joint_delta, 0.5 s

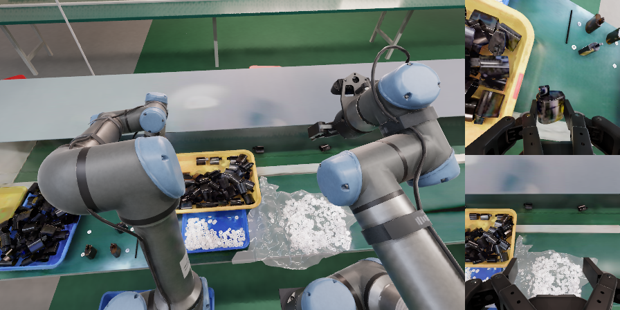R joints -72 -53 -112 -76 83 14, 372 -304 413, 49 2 -87, 3 -100 -1, 87. L joints -80 -112 -95 -88 106 166, 497 280 107, -44 21 -87, -26 90 34, 38. Camera -89 -11 908, 64 -3 -77, -6 -100 -1

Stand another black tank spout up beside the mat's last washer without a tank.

R500500500500500500501 L702450440412606689462
